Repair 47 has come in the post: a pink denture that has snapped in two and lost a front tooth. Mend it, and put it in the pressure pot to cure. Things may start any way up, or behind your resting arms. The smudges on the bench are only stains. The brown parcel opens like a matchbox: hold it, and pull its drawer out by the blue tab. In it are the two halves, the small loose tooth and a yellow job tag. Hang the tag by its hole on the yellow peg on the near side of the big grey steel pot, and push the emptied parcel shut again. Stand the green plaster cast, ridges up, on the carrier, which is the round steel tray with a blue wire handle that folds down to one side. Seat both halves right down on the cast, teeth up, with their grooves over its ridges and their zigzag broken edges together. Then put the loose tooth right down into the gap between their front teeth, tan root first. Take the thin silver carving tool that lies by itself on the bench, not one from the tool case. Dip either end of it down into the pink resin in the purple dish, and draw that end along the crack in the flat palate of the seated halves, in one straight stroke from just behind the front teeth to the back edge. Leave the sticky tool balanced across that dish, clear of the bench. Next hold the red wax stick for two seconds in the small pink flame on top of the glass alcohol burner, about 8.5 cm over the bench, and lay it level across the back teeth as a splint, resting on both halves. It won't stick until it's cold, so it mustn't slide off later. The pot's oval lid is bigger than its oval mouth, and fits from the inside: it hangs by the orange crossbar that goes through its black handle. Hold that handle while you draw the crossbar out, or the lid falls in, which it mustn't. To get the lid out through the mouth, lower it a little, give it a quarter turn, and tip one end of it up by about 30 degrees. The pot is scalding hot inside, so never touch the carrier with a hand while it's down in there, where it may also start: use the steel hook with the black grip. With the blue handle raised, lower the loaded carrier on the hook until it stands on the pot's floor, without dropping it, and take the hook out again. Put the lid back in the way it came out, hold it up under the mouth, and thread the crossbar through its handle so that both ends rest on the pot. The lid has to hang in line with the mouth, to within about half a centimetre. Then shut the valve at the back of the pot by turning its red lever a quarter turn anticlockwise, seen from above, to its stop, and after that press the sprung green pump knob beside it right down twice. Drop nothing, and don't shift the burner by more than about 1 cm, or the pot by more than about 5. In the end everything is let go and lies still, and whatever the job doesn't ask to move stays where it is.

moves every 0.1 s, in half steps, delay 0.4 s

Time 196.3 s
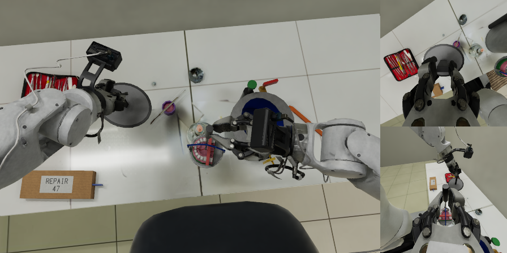C575 R508647287402514516516501599014e634638231 L453680319521584551592500461025e399589231

R555498531500508500490
R547500530500508500490
R548498528502510502490
R558500529502510502490
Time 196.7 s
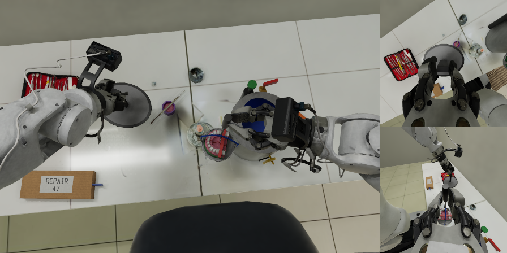C575 R518646292403514521522501598014e636639224 L453680319521584551592500461025e399589231

R548500528500508502490
R546502528500508500490
R552504529500508500490
R546502526500508500490
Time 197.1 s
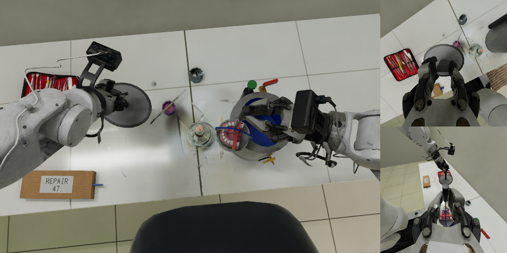C575 R528646297404514526526500596014e637639219 L453680319521584551592500461025e399589231

R538502521500508502490
R536502519500506502490
R536502521500506502490
R525500516
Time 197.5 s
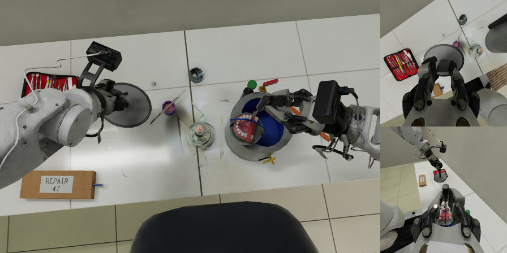C575 R537647303406514531531500595014e637640215 L453680319521584551592500461025e399589231

R521500512500504500490
R519500510
R517500508
R515498509500504502490
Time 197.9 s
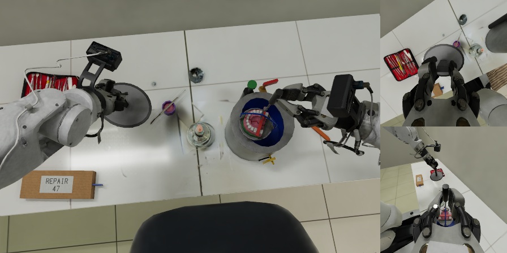C575 R543647306407514534534500594014e637640214 L453680319521584551592500461025e399589231

R513498509
R513498507
R513500507
R510498505
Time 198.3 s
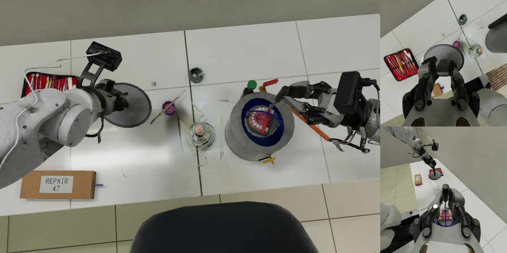C575 R547648308408514536536500593014e637640213 L453680319521584551592500461025e399589231

R504498502
hold
hold
hold
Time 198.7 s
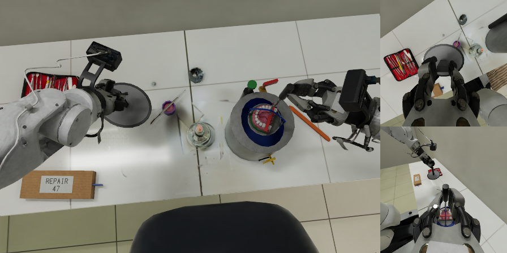C575 R549648309408514537537500593014e637640213 L453680319521584551592500461025e399589231

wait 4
R498504500
R498506500
R498520498
R496530498
R496552498
R498566500
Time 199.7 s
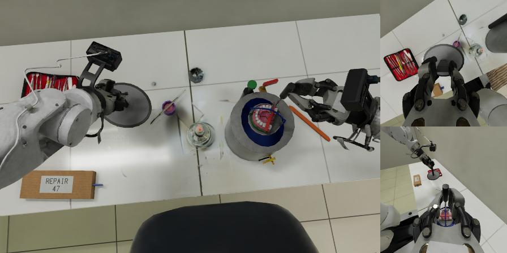C575 R550648309408513537537500593014e637640213 L453680319521584551592500461025e399589231

R498574500
R500574500
R500574500
R500574500
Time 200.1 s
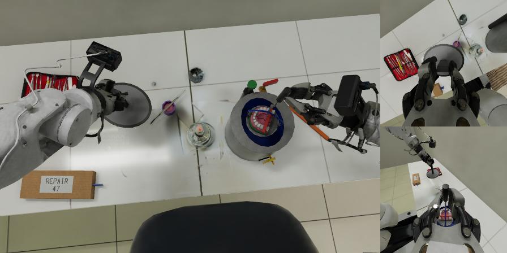C575 R549654309408513537537500593014e637640213 L453680319521584551592500461025e399589231

R500574500
R500574498
R500568498
R498558498
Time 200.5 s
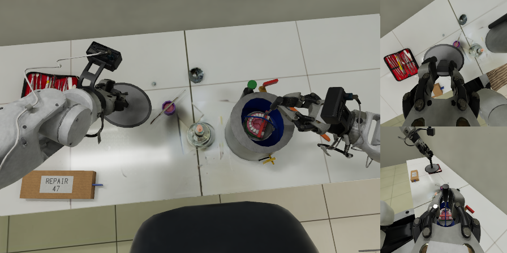C575 R549668309408513537537500593014e637641215 L453680319521584551592500461025e399589231

R498542500
R498530500
R500524500
R498524498
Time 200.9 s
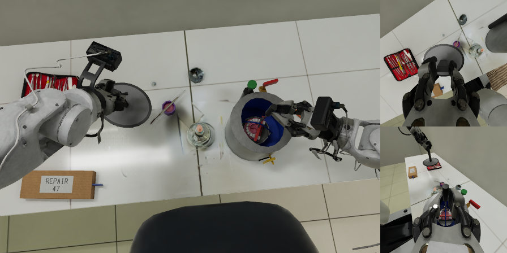C575 R549681309408513537538500593014e637641219 L453680319521584551592500461025e399589231

R498524498
R498514500
R500514500
R500520498
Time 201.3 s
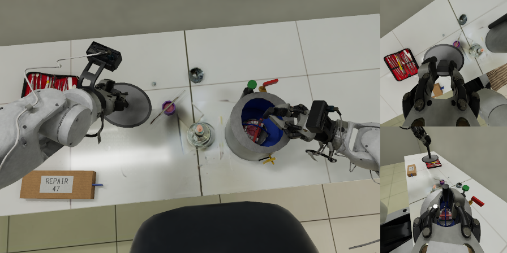C575 R549687309408513537538500593014e636641222 L453680319521584551592500461025e399589231

R500524498
R500524498
R500522498
R500520498
